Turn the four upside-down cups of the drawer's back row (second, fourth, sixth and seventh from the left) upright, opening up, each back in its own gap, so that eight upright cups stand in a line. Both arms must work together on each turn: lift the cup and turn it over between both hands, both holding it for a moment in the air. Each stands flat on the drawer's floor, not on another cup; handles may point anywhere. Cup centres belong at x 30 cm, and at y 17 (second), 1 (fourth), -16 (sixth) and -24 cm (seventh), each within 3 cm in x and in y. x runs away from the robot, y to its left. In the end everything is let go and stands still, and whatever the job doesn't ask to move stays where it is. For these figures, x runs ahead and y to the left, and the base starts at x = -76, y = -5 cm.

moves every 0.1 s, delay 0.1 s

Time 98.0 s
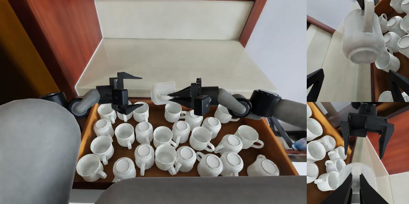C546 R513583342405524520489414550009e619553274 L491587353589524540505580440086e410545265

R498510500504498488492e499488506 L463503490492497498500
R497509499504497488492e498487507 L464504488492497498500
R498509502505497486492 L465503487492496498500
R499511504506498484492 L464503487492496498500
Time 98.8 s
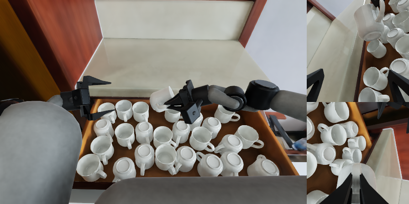C546 R512592341418555518455420540009e618549277 L469587347587525543515569429086e409529261

R495513500507496482492e493491513 L500502497
R497511504507496482492 L500502497
R498510505507497482492 L500502497
R496512502507496482492 L500501497
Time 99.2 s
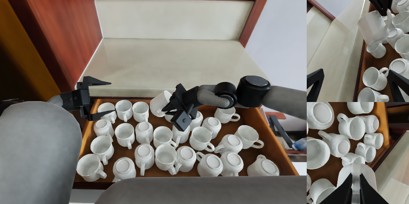C546 R511599341434573519434432531009e615548282 L469587346587525542515569429086e409529261

R496514500506496482492
R495512502506496483492e488496516
R496511502507497482492e487494518
R498510505508497481492
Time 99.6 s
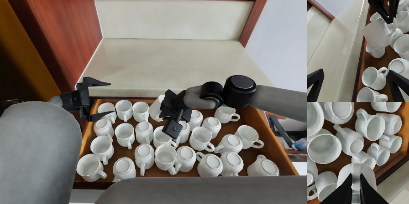C546 R509606339453586521417449523009e611549287 L469588346587526542515568429086e409529261

R497510506507497482492
R496512504506497483492
R497513503506497483492
R498506504505498489492e488496513
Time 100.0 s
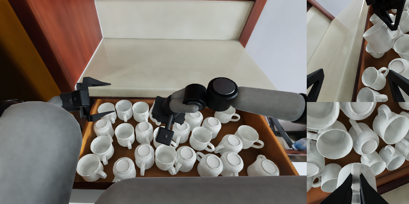C546 R508611340475593526406470515009e605550293 L469588346587526542515568428086e409529261

R498504505504498491492e488495512
R500505507505499489492
R499505505505499489492
R498503503503499493492
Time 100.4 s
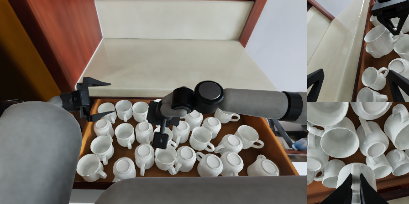C546 R507615340488594530402484511009e600550298 L469588346587526542515568428086e409529261

R499503504503499493492
R501505505504499492492
R500505504505499491492
R500504503503499492492
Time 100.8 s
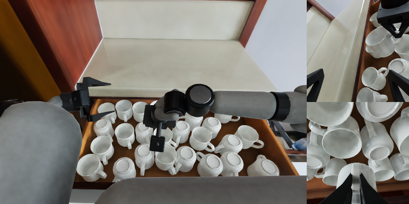C546 R506617340497594533401494508009e596551301 L469588346587526542515568428086e409529261

R500500505502500496492e493492506
R501498506e497490503
R502497505
R500499502
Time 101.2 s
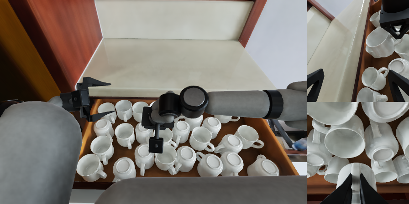C546 R507618340502594535400499508009e593550303 L469588346587526542515568428086e409529261

hold
R500500502
R500499502
hold
hold
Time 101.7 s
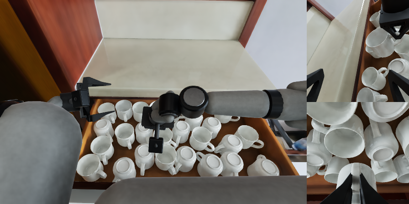C546 R507618340502594535400499508009e593550303 L469588346587526542515568428086e409529261

hold
R501501509497500499492
R503503517493500497492
R501510520488499498492
R498517518485498500492
R497522518488498501492e481504511
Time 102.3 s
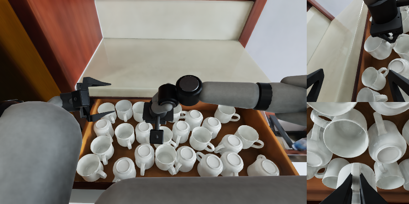C546 R508622347505597523400503507009e589550306 L469588346587526542515568428086e409529261

R496522520493498502492e482505509
R497516524499497502492
R497512529503498503492
R498509527506499502492
